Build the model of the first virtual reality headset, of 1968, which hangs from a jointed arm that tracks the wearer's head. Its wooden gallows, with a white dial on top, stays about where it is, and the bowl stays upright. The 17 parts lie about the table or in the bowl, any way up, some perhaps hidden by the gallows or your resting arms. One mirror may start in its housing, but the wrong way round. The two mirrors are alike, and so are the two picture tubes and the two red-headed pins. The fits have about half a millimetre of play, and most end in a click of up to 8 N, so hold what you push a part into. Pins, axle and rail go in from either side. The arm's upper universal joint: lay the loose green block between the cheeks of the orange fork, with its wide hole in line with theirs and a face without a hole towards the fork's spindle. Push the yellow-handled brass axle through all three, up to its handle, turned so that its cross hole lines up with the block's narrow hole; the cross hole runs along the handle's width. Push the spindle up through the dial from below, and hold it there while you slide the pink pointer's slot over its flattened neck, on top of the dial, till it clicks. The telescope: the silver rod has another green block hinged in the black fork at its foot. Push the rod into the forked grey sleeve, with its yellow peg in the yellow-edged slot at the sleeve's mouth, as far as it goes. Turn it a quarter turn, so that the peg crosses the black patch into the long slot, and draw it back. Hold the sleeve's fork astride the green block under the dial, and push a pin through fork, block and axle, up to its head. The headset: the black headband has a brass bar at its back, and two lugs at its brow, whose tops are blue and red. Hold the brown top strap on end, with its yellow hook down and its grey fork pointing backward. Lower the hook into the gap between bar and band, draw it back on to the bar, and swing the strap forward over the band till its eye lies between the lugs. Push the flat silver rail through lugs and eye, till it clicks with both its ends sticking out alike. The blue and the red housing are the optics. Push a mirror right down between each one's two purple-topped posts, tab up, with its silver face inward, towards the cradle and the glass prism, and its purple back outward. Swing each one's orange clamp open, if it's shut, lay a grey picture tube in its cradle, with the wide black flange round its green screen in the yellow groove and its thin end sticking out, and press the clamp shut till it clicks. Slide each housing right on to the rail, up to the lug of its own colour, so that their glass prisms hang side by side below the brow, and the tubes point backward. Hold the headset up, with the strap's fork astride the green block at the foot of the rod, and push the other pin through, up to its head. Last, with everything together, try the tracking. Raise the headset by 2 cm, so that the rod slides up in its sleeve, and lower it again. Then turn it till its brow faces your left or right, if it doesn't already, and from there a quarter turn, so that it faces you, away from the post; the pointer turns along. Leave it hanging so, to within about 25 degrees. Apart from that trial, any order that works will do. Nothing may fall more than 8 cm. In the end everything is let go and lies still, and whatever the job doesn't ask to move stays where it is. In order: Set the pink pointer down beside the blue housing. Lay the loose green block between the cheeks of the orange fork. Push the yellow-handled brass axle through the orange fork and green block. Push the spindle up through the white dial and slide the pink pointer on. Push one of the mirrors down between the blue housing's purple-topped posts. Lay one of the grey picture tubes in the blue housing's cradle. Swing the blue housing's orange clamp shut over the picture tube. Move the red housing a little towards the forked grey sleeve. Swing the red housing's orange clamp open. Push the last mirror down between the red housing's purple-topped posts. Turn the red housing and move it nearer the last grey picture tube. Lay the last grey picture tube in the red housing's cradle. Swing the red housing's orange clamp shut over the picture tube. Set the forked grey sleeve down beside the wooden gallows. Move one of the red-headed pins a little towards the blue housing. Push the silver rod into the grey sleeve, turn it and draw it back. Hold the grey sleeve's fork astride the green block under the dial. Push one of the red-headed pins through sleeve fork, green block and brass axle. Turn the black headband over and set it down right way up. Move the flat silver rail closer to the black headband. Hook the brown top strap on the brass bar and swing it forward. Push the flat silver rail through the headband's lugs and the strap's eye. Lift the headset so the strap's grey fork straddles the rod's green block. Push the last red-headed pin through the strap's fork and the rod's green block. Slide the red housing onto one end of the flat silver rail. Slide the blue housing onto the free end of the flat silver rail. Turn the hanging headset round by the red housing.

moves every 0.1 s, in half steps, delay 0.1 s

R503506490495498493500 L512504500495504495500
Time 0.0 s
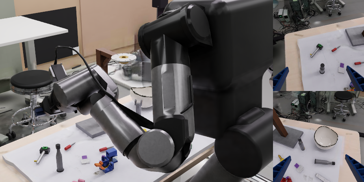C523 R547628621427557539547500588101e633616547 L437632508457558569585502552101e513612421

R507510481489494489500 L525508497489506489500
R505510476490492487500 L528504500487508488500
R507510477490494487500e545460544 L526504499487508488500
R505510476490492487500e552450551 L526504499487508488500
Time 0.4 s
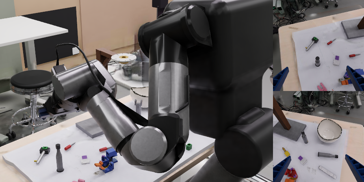C523 R548630617431565531545504589101e635613553 L443634508466568565588498548101e508609419

R510516473488490482500 L528506500487508488500e455458470
R510516473488492484500 L528506502487508488500e452448466
R507512475488492486500e528456546 L531512496485510488500
R507512475488494486500e534444553 L531510498487510488500
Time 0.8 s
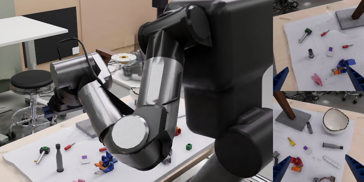C523 R550633612436573522540507591101e641607561 L448635507474575561589494545101e500602416

R511516477488492482500 L528506500487508488500e454450482
R509516475488492484500 L528508500487508488500e448438479
R507512479490494487500e514454544 L527512493485508488500
R504506484493496491500e521448537 L517508496491504491500
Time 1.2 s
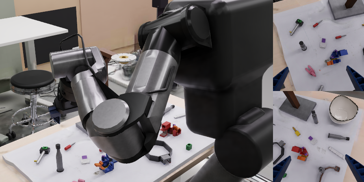C523 R551635607443581513537511592101e645599570 L454637507485582555591490540101e491594413

R508510485493494491500 L514504500493504493500e471460492
R508512483491496491500 L518506498491506491500e465448491
R506510485491496489500e507450537 L521508495489506493500
R504508484493496491500e509440541 L516506498493504493500
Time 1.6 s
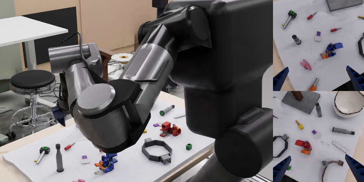C523 R552637603448585506535514593101e647591576 L458638506492586550592487538101e485586412

R510510485493494489500 L516504500493506493500e474462501
R508510485493496491500 L514504498493504493500e472454500
R503506492495498493500 L511504495495504495500
R503506490495498495500e501460522 L510504499497504496500
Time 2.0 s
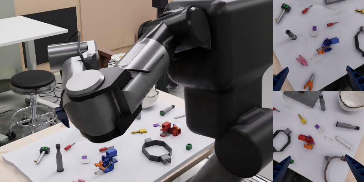C523 R553638601453588501533517593101e647583582 L461639506498589546592484536101e480580413

R503504492495498495500e503454525 L508504499495502495500
R509508491495498491500 L510504499495502495500e479470505
R505506491497498494500 L508502499497504496500e481468504
R503504492497496496500 L508504497495504495500
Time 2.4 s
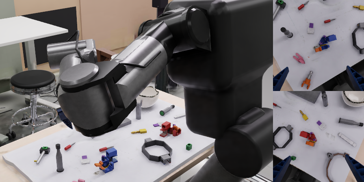C523 R554639599457590497533518593101e647577586 L463640506502590543592482534101e477577414

R503504492497498496500e496476516 L508504499495502495500
R505504493497498496500e496472518 L508502499
R505506491495496493500 L508502499496502498500
R505508491495498493500 L510504499495502495500e485476508
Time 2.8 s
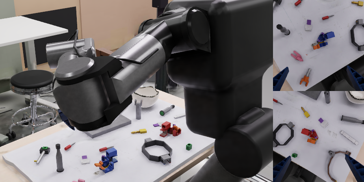C523 R555640597460591494531520593101e646574588 L465641506505591540592480534101e474574415

R503504494497498496500 L510502501495502495500e483474510
R503504492497498496500 L508502497497504496500
R503504492497498496500 L508502499497504496500
R503502494e495480511 L504502499
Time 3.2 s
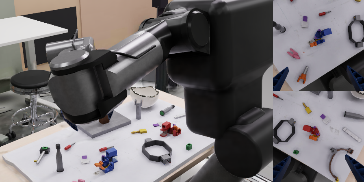C523 R555641595462592491530522593101e644572590 L467641505509592537592478532101e472571417

Re497480508
R504502501 Le498490500
Le498490500
hold
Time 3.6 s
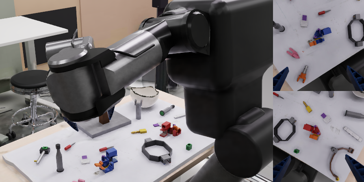C523 R555641595463592491530522593101e644570591 L467641506509593537592478532101e471571417

hold
hold
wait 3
L500500500500500500460
L500500500500500500460
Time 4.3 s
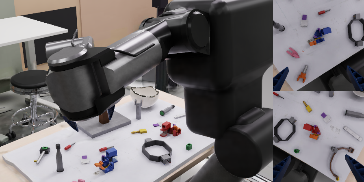C523 R555641595463592490531522593101e644570591 L467641505509593537592478532088e471570417

L500500500500500500460
L500500500500500500460
L500500500500500500470
L500500500500500500486
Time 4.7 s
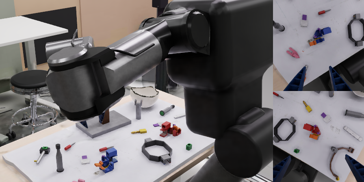C523 R555641595463592490531522593101e644570591 L467641505509593537592478532029e471570417

hold
hold
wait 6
L496504499500498498500e500502502
L488512500497490496500e497510506
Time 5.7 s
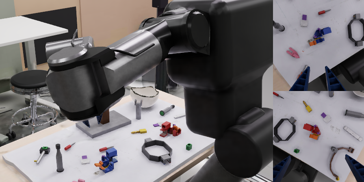C523 R555641595463592490531522593101e644570591 L467641505510592537592477532027e471571418

L478524499493482489500e492520513
L469536502494478485500e489530521
L467548502490472481500e486536528
L469560502485468478500e481542538
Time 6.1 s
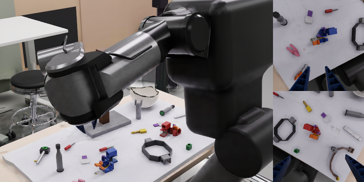C523 R555641595463592490531522593101e644570591 L463647505513593534584472546027e469575421

L473568503481468475500e476544549
L482574502477468475500e475542557
L488576500473470474500e473540565
L492574499469474476500e472534573
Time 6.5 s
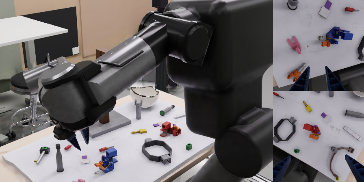C523 R555641595463592490531522593101e644570591 L458662504523595523565467569027e465583430

L492568497466476480500e472528577
L491560495466478485500e476520578
L489548493465482491500e478512576
L485536490467486494500e481506572
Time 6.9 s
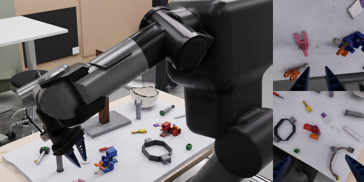C523 R555641595463592490531522593101e644570591 L457677501534594502545482588027e460588447

L481526490470488498500e486502565
L479516491476490501500e489498553
L483510494482494502500e493498539
L488504498490496503500e495498524
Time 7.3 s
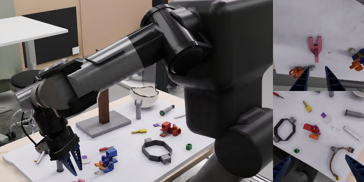C523 R555641595463592490531522593101e644570591 L453681498535593487538498593027e457589457

L496500501e499498510
hold
hold
hold
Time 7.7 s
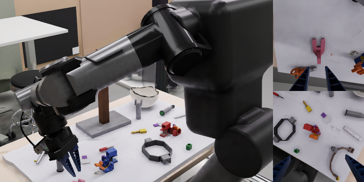C523 R555641595463592490531522593101e644570591 L453682498535593486537500593027e457589459

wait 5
L502508500
L506516499
L510520497498502500500
L511520493e495490509
L510516497e493486511
